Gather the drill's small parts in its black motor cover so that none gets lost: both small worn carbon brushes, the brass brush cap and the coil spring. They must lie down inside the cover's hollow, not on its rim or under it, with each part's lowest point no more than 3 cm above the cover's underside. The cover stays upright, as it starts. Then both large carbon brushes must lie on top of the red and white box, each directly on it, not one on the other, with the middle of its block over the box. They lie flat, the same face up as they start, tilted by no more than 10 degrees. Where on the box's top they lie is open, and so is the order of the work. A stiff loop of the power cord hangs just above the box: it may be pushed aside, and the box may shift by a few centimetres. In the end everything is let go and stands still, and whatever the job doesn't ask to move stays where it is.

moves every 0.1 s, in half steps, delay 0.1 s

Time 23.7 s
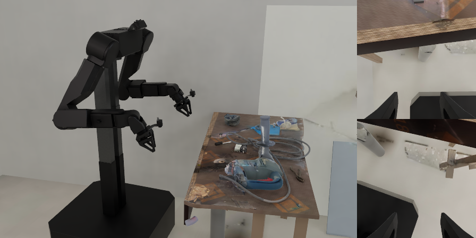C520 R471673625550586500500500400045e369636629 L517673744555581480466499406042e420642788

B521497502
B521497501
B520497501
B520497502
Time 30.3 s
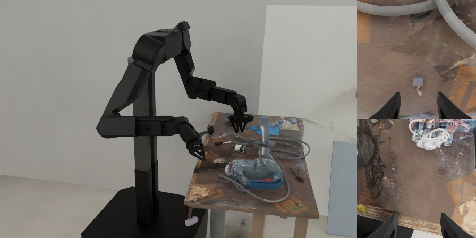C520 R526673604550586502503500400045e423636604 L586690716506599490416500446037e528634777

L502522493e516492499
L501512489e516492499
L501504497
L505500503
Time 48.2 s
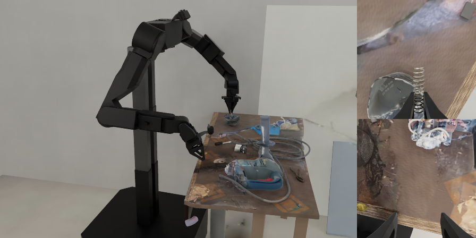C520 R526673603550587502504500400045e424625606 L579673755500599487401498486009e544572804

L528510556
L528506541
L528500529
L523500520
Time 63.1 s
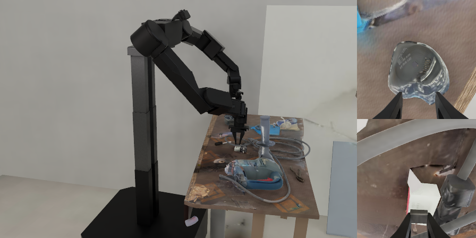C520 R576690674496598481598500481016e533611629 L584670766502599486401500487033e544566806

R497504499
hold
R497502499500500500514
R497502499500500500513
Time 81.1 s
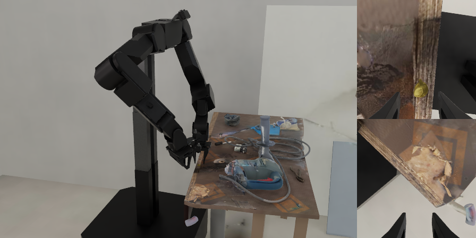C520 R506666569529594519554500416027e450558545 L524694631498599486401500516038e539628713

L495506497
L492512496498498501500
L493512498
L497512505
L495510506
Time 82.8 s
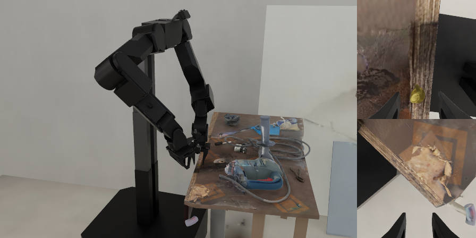C520 R506666569529594519554500416027e450558545 L523695630497599485401500516038e539628712

L501510502502500499495
L500506500502500499495
L497502499501500502492
L496502499501500502492
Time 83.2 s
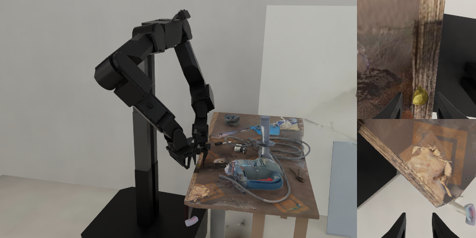C520 R506666569529594519554500416027e450558545 L524696630498599485401500515032e538628712

L497504499501500502492
L499504498500500500492
L502502499500498500492
L504504501500498500492
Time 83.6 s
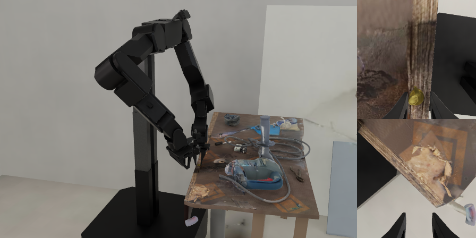C520 R506666569529594519554500416027e450558545 L523696630497599486401500516020e538628712

L506504500500498500492
L506502500500498500493
L507504502500498500494
L507504502500498500495
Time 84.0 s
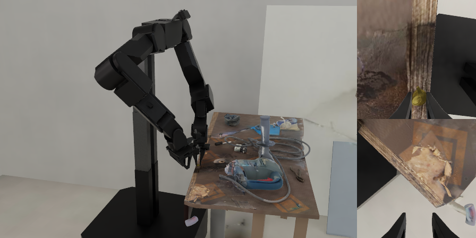C520 R506666569529594519554500416027e450558545 L522696630497599485401500516014e538629712

L504502501500498500495
L505486503500498500506
L506470505
L507450510
L513442515
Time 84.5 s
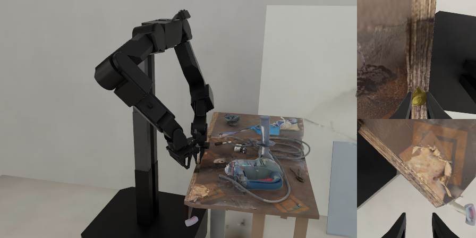C520 R506666569529594519554500416027e450558545 L522694631498599487401500516014e539629714

L526452536
L538466553496496501500
L554476584498492501500
L562476598498490501500e542478606
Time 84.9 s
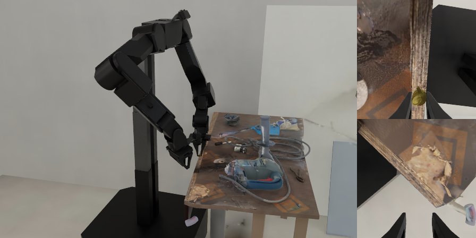C520 R506666569529594519554500416027e450558545 L526688641498599487401500515014e542628725

L564476608497490499500e543470614
L569474606497494497500
L566470603496494499500
L570470602497492497500
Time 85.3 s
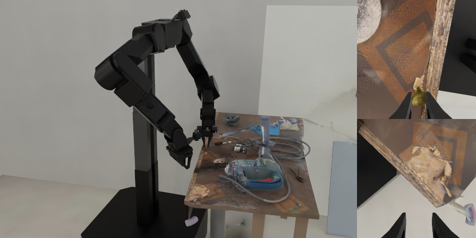C520 R506666569529594519554500416027e450558545 L535687664497599489401498510014e548623746

L571470605497490497500
L571470604497490497500
L569470606497492497500
L569470606497492497500
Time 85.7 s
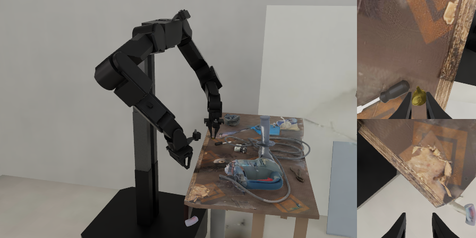C520 R506666569529594519554500416027e450558545 L546684687497599489400498505014e550613768

L574470607499490496500
L576472606499490496500
L576472606498490494500
L575474611500490494500
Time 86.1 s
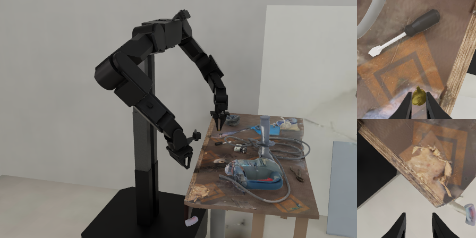C520 R506666569529594519554500416027e450558545 L556682709497599488400497500014e549599785

L576476614503490495500
L581478617503488495500e483436554
L583478616503486495500e482440548
L576482621503484497500
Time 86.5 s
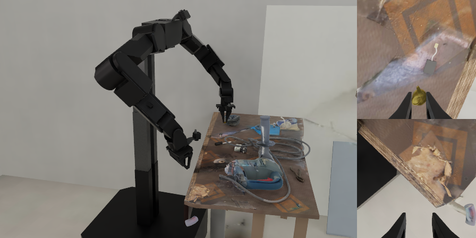C520 R506666569529594519554500416027e450558545 L568678731499599487400499496014e547586796

L561490619504488499500
L567486613503488497500
L565486593503490495500
L563490574502492493500
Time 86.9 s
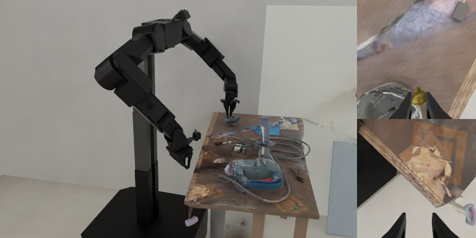C520 R506666569529594519554500416027e450558545 L576678752497599488401496491014e545577802

L549496554502496493500
L542498541503496495500
L535496531
L533496525500496494500
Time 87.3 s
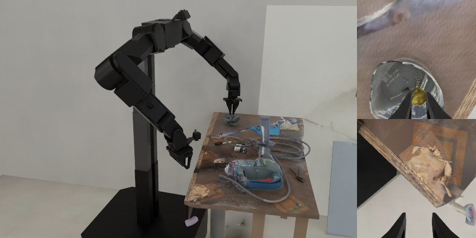C520 R506666569529594519554500416027e450558545 L581679762498599489401497489014e545575803

L525494511
L518492503
L516490499
L516492499
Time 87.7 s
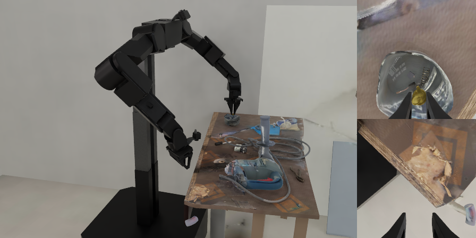C520 R506666569529594519554500416027e450558545 L583679764499599489401498488014e545575803

L516492499
L516490499
L515492500
L510494499
L506496500
L504496501
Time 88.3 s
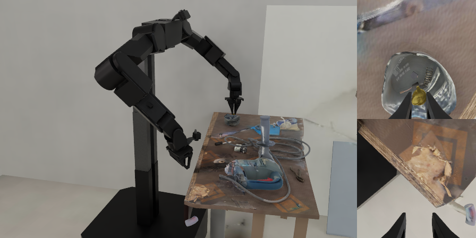C520 R506666569529594519554500416027e450558545 L584679764500599489401499488014e545575803

L504498501
hold
hold
hold
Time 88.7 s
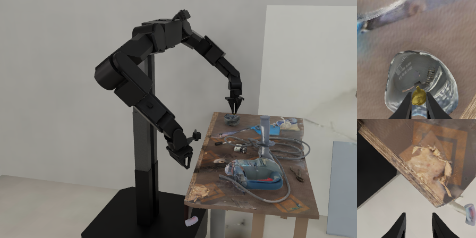C520 R506666569529594519554500416027e450558545 L585678764501599489401499488014e545575803

hold
L503512495
L504524492
L504538492
L500546487
L495544491
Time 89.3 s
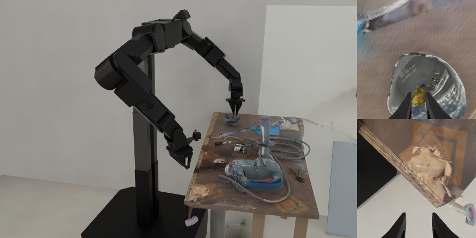C520 R506666569529594519554500416027e450558545 L587681764502599488401500488014e546577802

L493538498
L489534499
L485534499
L484528497501502504514
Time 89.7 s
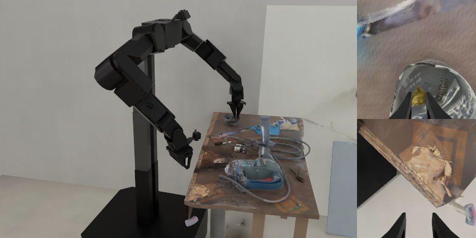C520 R506666569529594519554500416027e450558545 L588686763503599488401501487014e547580799

L482520497501502504511
L483516499501502504506
L485516499
L485516499
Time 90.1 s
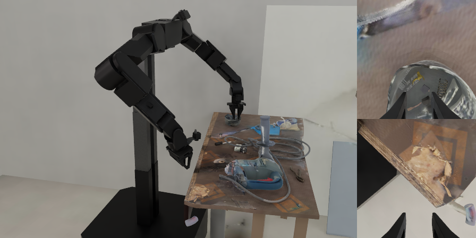C520 R506666569529594519554500416027e450558545 L588687763503599488401501487025e547581799

L485516499
L488496495
L491476497
L492448496
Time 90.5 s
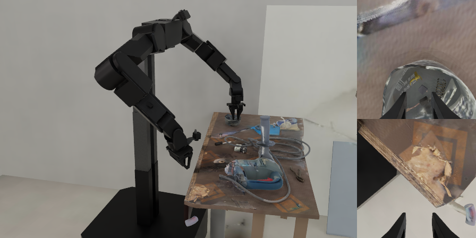C520 R506666569529594519554500416027e450558545 L587687763502599489401500488025e547580799

L497428497
L494436487499504498500
L494448466497508497500
L478472436495514497500
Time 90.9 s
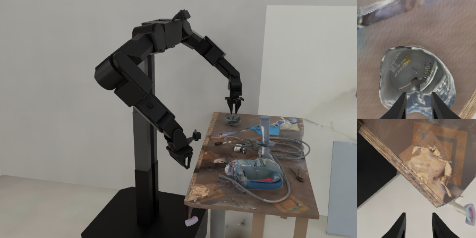C520 R506666569529594519554500416027e450558545 L583678764499600492401499489025e545575803

L468484424499518496500
L445500406500526500509
L428512386501532502509
L411526379499532504510
